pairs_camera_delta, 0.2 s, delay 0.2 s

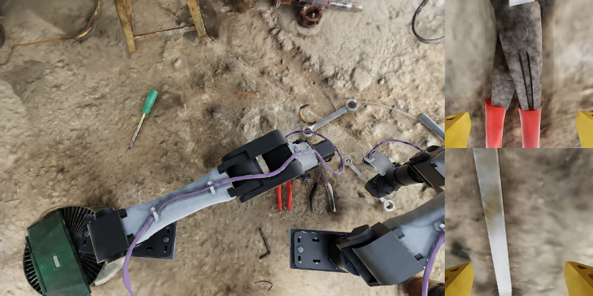R 534 115 812, 6 26 96, 81 -57 10, 66. L 232 89 854, 4 28 96, 100 -1 -4, 75. Camera 876, -4 -28 -96

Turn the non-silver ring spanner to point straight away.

R: position x=-11 y=+17 z=+22 rotation rx=-1.3 ry=-2.0 rz=-0.5 grip=-1 | L: position x=-23 y=-31 z=-64 rotation rx=-0.6 ry=-0.9 rz=+0.9 grip=+1
